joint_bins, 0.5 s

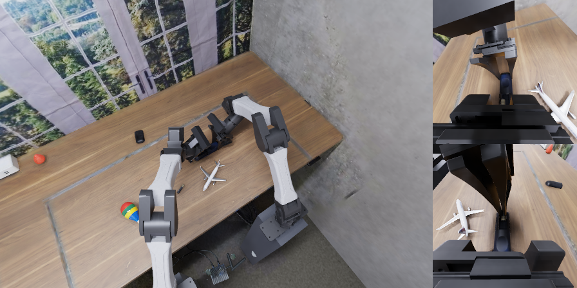R joints -10 133 101 -67 -49 -102, 423 -222 17, 2 76 -65, 100 -3 -1, 38. L joints -35 131 101 -19 33 51, 428 -123 47, 13 -75 -65, -97 4 -23, 8. Camera -48 97 991, 42 -28 -86, -56 -83 0

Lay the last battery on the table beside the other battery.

127 128 128 127 127 127 192 135 98 79 147 125 126 0
